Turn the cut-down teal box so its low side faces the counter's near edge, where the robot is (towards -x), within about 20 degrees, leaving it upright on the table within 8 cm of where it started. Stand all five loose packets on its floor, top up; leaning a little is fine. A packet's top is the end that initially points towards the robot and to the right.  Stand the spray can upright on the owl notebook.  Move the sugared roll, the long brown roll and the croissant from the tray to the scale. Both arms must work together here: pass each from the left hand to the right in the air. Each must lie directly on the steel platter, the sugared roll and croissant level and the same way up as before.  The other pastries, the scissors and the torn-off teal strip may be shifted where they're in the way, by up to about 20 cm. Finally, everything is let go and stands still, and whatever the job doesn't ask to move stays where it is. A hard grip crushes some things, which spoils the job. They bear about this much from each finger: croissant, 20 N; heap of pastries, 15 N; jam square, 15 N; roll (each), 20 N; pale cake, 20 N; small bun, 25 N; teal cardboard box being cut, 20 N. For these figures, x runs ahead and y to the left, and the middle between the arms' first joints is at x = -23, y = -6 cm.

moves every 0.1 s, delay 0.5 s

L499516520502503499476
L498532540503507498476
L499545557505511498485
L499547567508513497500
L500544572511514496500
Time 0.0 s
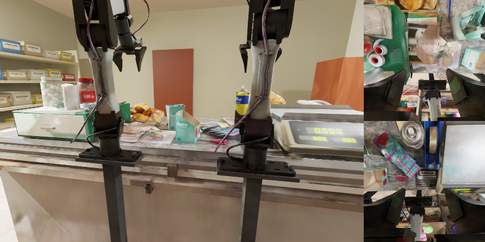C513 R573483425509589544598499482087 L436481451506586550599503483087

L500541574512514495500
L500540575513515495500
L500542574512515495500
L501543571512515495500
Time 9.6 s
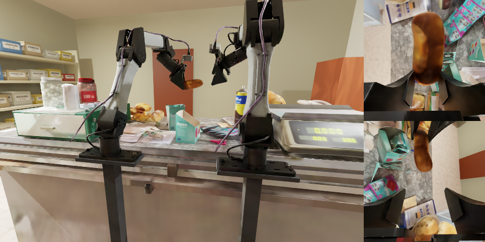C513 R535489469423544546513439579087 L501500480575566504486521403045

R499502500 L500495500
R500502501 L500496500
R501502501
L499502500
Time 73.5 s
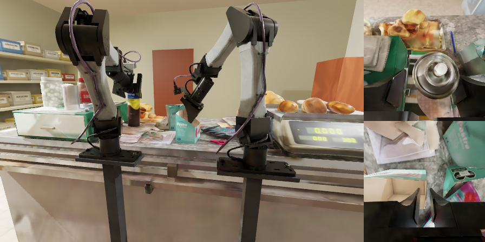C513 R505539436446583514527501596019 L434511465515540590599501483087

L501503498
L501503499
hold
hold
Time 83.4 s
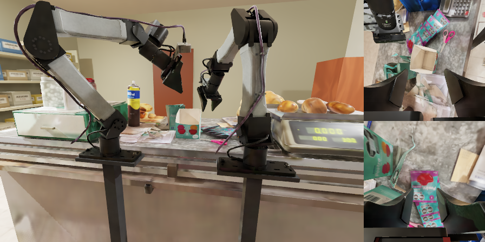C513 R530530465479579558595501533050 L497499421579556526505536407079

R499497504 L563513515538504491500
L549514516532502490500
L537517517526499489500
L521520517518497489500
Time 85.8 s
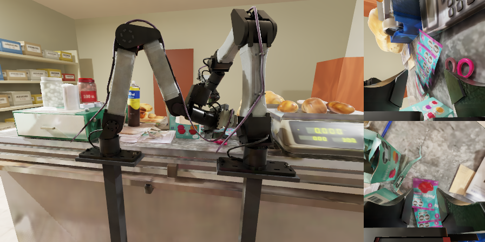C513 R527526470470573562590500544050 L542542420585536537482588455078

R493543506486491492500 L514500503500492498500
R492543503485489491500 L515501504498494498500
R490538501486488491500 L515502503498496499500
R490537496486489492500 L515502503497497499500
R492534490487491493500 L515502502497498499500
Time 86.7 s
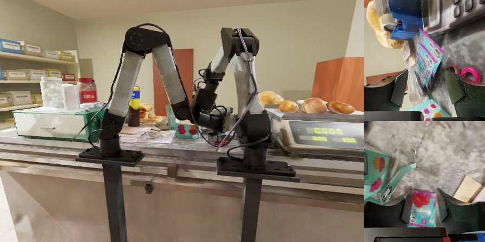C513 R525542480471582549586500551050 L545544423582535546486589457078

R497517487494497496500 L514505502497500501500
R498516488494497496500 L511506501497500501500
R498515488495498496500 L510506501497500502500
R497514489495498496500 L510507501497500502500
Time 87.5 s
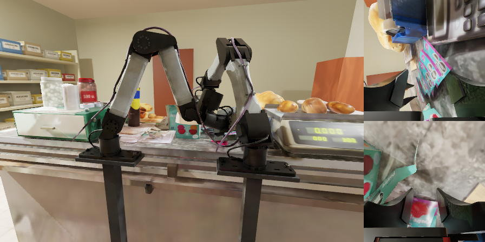C513 R524552480472587540583501556050 L551544424582533547489590458078

R498513489496498497500 L503509499496500503500
R499512490496498497500 L502509499496500503500
R499512490496498497500 L502509499496500503500
R499511490497498497500 L502509499496500503500
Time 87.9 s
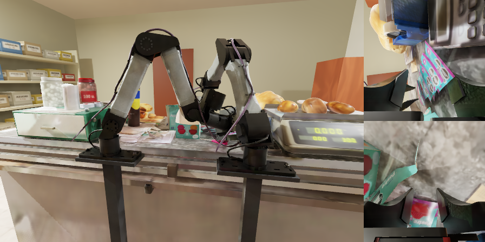C513 R524553480472588539582501557050 L553544425582532547490590458078

R500509491497499497500 L502509499497500503500
R501507492497500498500 L501508499497500503500
R501507492497500499500 L499508499498501503500
R501506492497500499500 L498508499498501503500
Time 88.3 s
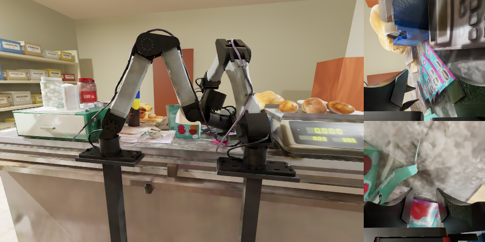C513 R524553480472588539582501557050 L554544425582531548490590458078

R501507492497500499500 L498507499
R501506492497500499500 L498507499
R501506492497500499500 L498507499
R500506492497500499500 L498506498
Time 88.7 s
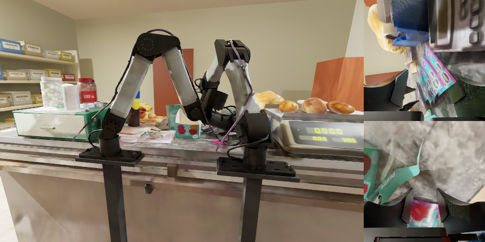C513 R523554479473589538581500558050 L555544425582533547489589457078

R500506492497500499500 L498506499
R500506492497500499500 L498505499
R500506492497500499500 L498504499
R500506492497500499500 L498504499
R500506492497500499500 L498504499
R501506492497500499500 L498504499
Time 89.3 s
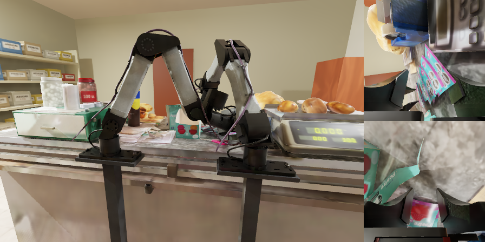C513 R523554479473588538581500558050 L555544425582533547489589456077

R500506492497500499500 L498504499
R500506492497500499500 L498504499
R500506492497500499500 L498504499
R500506492497500499500 L498504499
R500506492497500499500 L498504499
R500506492497500499500 L498504499
R502503493497500499500 L499503499499499501500
R503500493497500499500 L499502500
R505499490496500499500 L499501501500498500500
R507498487495500498500 L499500501
R507498487495500498500
R507498488496500498500 L498502501
R507498488496500498500 L498502501
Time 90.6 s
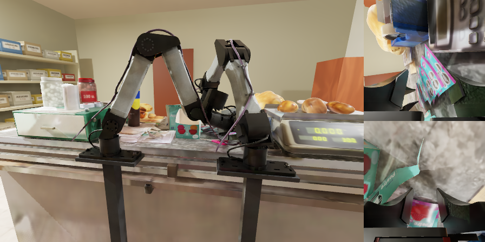C513 R523554479473588538581500558050 L555544425582533547489589456077

R507498488496500498500 L498502501
R507498488496500498500 L498502501
R507498488496500498500 L498502501
R506498489496500498500 L498502500
R505498491496500499500 L498502500
R503498494 L499502500
R502497497 L499502501
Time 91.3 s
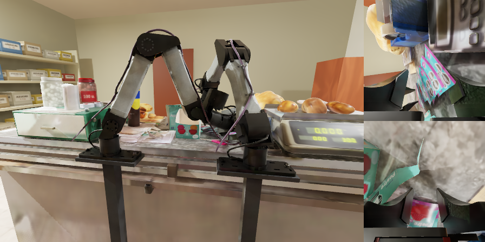C513 R523554479473588538581500558050 L555544425582534547489589455077

R501497500 L499502501
R500497501 L499502501
R500497503
R500497503
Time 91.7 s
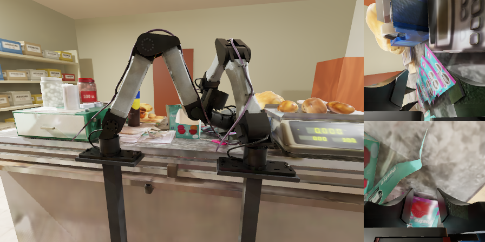C513 R524554477474590535580500559050 L555544425582534547489589455077

R500497504
R500497504
R500497504
R500497504
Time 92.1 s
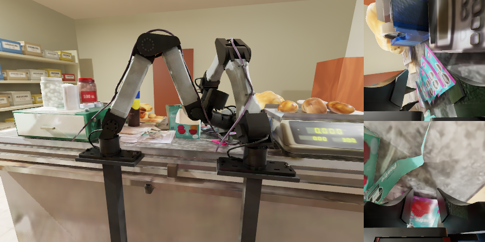C513 R524554475474591533580501560050 L555544425581534548490589455077

R500498505
R499498505
R499498505
R499498505
R499498505
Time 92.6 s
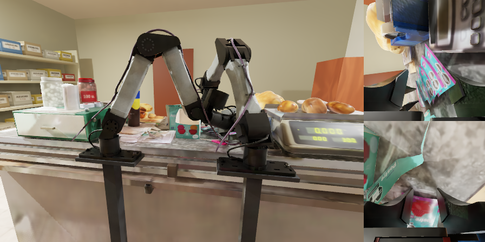C513 R524554475475591533580501560050 L555544425581533548490589455077

R498497504501500500500 L500499500500499501500
R498497502500500499500 L500497501500498500500
R500497499499500498500 L501496503500496499500
R501499496 L502496505500494498500
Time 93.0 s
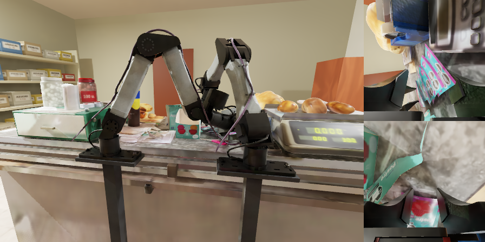C513 R525554475475591533581501559050 L555544425581533548490589455077

R503501491498499498500 L503496506500493498500
R505501487498499497500 L504496507500493497500
R508501483498499497500 L502495505500494496500
R510500480497499497500 L501494504501495494500
R511498480498499497500 L500493503501496493500
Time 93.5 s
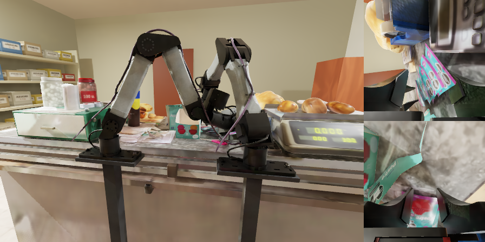C513 R525554475475592532581502558050 L555544426580534550491589455077

R511498481498499497500 L500491503501496491500
R511498479498498496500 L500491503501496490500
R510498479497498496500 L499490502501496489500
R511498479497497496500 L498490502500497488500
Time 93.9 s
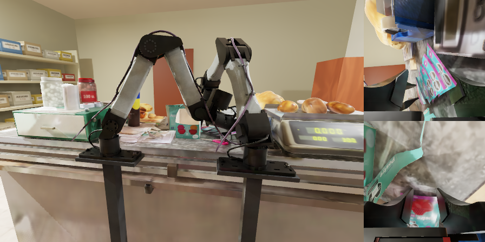C513 R526554472477593530582502558050 L556544428577532555495589455077

R511498479498497496500 L496489501500497488500
R511498479498496496500 L495489501499498488500
R511498480497496496500 L495489501499498488500
R510498482497496495500 L495489502497498488500
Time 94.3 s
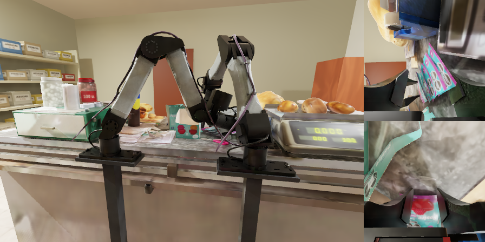C513 R529555468478594528582502557050 L556544429576529559500590456077

R509499482496496495500 L495488502496498488500
R509499480495496495500 L495488503495498487500
R509499480494496495500 L495487503495498487500
R510499479494496494500 L494486505494498487500
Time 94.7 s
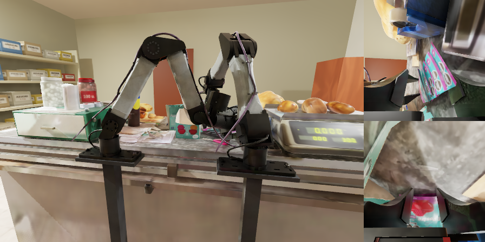C513 R531554463480595525583502556050 L555543430575523562508589456077

R510499479494497494500 L494485505494498487500
R509499481494497494500 L494484506494498487500
R508499481494496495500 L493483506494499487500
R507498482494496495500 L493482507494499487500
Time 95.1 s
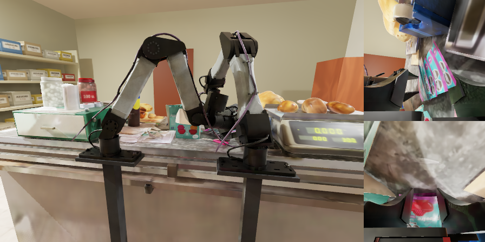C513 R533554460483596522583502556050 L554542430575521563515587453077

R506498484494496495500 L493481507494499487500
R506498485494496494500 L492480508494499487500
R505498486494496494500 L492478508495499487500
R504498487494496494500 L492477509495499487500
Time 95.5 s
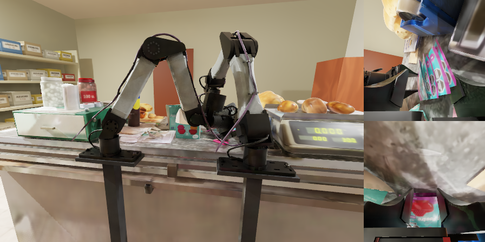C513 R535555457486598517583502556050 L552542431575519564523583449077

R504499488494496494500 L491476509496498487500
R503500490495496495500 L493475508498499489500
R502501491496496496500 L495474507500499491500
R500502492496496497500 L496474506502500492500
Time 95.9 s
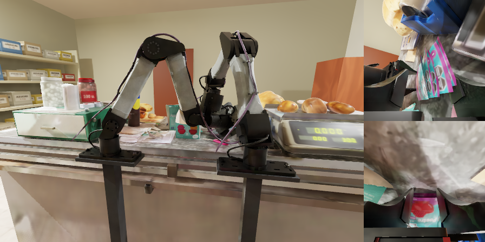C513 R537555454489599512583502556050 L551543432575518564531576443077

R500502492496496497500 L497473506503500493500
R500502492496496497500 L497473506503500493500
R500503493497496498500 L497473506503500493500
R499503494497496498500 L499474505503500493500
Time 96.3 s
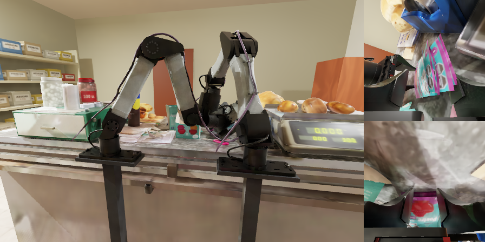C513 R538554452492599510583501555050 L550543433574518564536570439077

R499503496498497499500 L503474504504500493500
R499503497498498499500 L505476501503501493500
R500503498 L506480500503501494500
R500503499 L505484499503501495500
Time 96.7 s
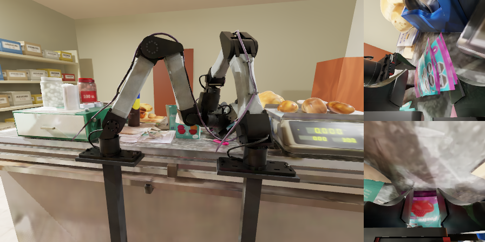C513 R538554452493599509583501555050 L548543433574519564536570438078

R500502500 L505488499502501495500
R499502501 L504491499501501496500
L504493499501501497500
L503496499
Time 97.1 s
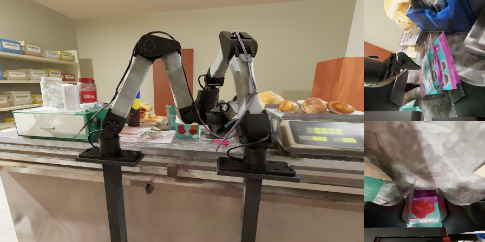C513 R538554451495600507582501558050 L547541435574517565538570439078

L502497499
L502499499
hold
hold
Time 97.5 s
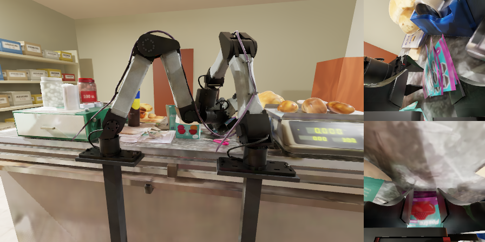C513 R538554450495600506581501558050 L548538435575513565540569440078

hold
hold
R500499501501500501512 L501501499500500500460
R500499501501500501512 L501501499500500500460
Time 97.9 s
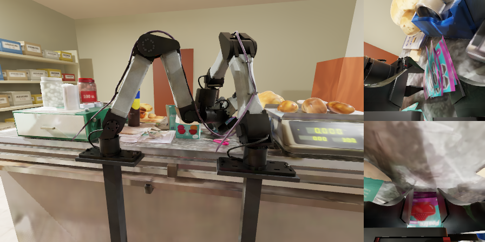C513 R538554450495600505581501558050 L548537435575512565540569440078

R500499501501500501507 L501502499500499500460
L501503499500499500461
L499503501500498500465
R500499498 L497504503500497501469
R501499498 L497504503500497501469
R501499498 L497505503500497501469
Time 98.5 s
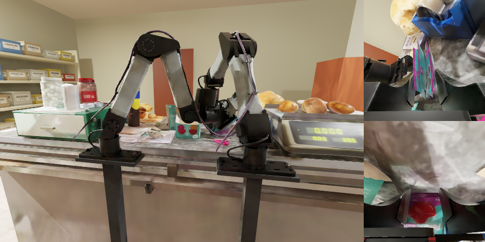C513 R538554450495600506581501558062 L549537434576512564540569440037

R495490507 L498506502
R488481516 L498506502
R485466522502507500500 L497507502500497500490
R483459521504513500500 L497508502500497500490
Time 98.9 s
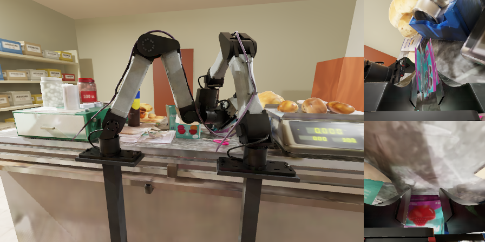C513 R538555451495600507581501558062 L549537433577512563539569439032

R488456507504524501500 L497508502500497500490
R494455500506532501500 L497509501500497501490
R499451496508538501500 L497511501500497501490
R500440499512541501500 L498511500500497501490
R501434500515542503500 L498506500
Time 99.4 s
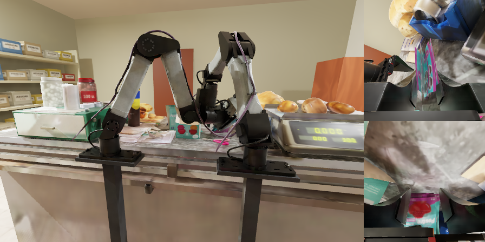C513 R535547458494599511582499557062 L549537433577512563539569439031

R504436497515543505500 L498502499
R511449486510543508500 L498495500
R517458480507543510500 L498489500
R525468474504542513500 L497483501499498501490
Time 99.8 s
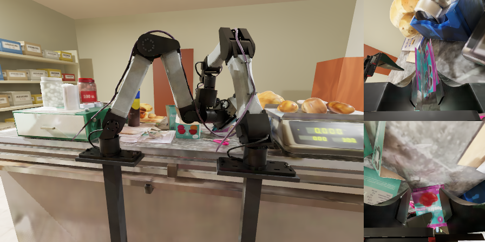C513 R533539458496599514593499538062 L549537433577511563540569439031

R529477467502542516500 L498476501498499499490
R528483462500540519500 L498475501493500496490
R523484463501539521500 L498478501488502493490
R519484465502537522500 L499484500483505491490
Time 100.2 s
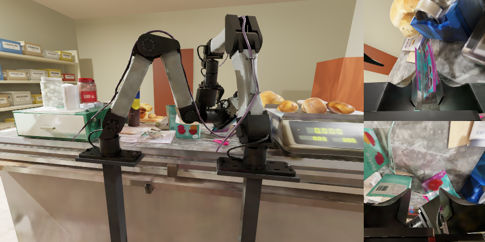C513 R533521456500596527600501496062 L549537433576512563540569439031

R517484466502536523500 L499489502480506489490
R517483466502536523500 L498494501478507488490
R517483466502535523500 L498497498477508488490
R507487477502525518500 L499501496482507492490
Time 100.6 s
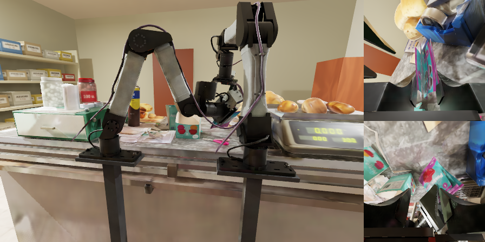C513 R545514446500596528589512457062 L549529432577510563542567438031

R497491488502514512500 L498505495487505496490
R490495498502505508500 L498509495491503500490
R491498500501502506500 L497511496494502501490
R492498501502501505500 L496509498495501501490
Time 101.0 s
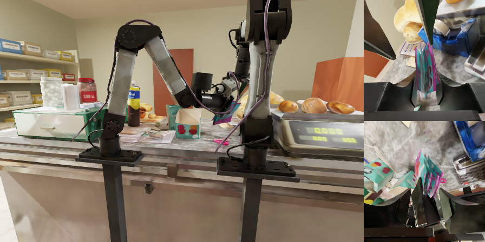C513 R554510434494595530563527427062 L549523434581509558546551427031

R493498501502501504500 L496507499496500501490
R495498501502501503500 L495506500497500501490
R497497501 L496505500
R498496501 L497502500
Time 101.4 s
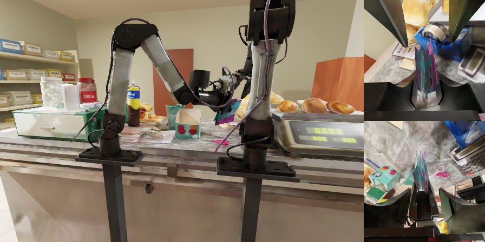C513 R557508430490594532548532418062 L549521433584510553545540420031

R500498501
hold
hold
hold
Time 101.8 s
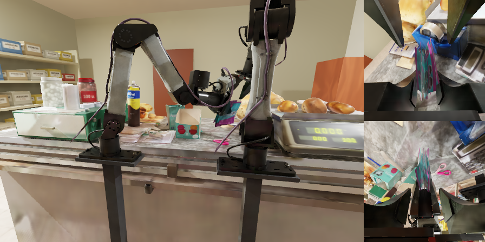C513 R555509429487594531546533418062 L549523433585512552545538419031

hold
hold
R500509505
R498519508
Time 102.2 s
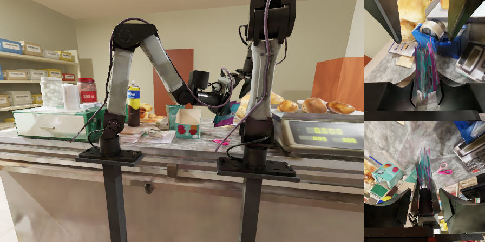C513 R555508429487594533545535418062 L548523433584513552545537419031

R497526512
R497527515
R499526519503501499500
R500528520502501498500
R500529521
R500531521
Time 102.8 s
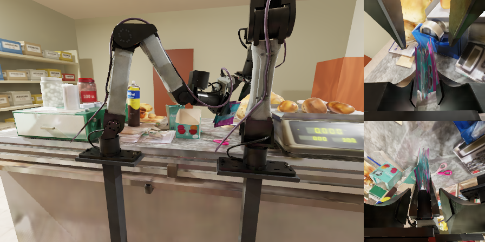C513 R554512429486594531545534418062 L548523433584513552545537419031

R502524517
R504515513
R505507510501501498500
R505506507
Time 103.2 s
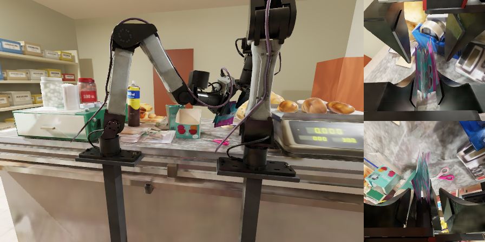C513 R552519432485594532546535418062 L548523433584513552545537419031

R504506505
R504506504
R503504502
R502502501
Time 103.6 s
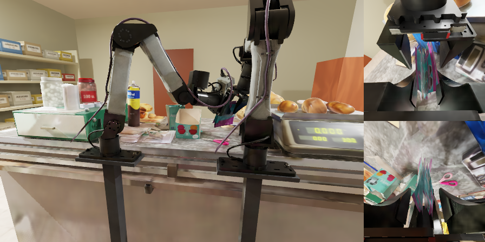C513 R551525434485593532546536418062 L548523433584513552545537419031

hold
hold
hold
R500499500500500499460
